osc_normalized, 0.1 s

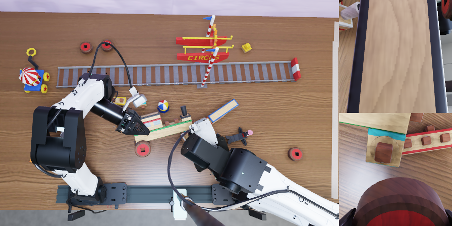R 149 -94 197, 43 12 -90, 42 -91 8, 51. L 202 79 156, -39 -85 -34, -47 -13 87, 31. Camera 40 21 912, 28 -2 -96, 0 -100 2

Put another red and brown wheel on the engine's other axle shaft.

[-0.002, 0.036, -0.010, -0.003, 0.013, -0.004, 0.81, 0.000, 0.000, 0.000, 0.000, 0.000, 0.000, 1.00]
